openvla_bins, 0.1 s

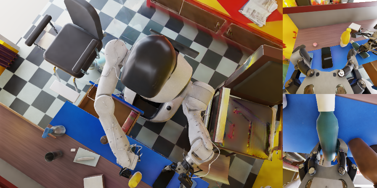R -77 404 1157, -2 24 97, -94 -33 6, 49. L 160 479 955, -68 73 12, -72 -69 12, 120. Camera 2112, 0 -19 -98

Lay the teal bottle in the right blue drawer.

128 124 115 129 128 128 18 128 128 128 128 128 128 255
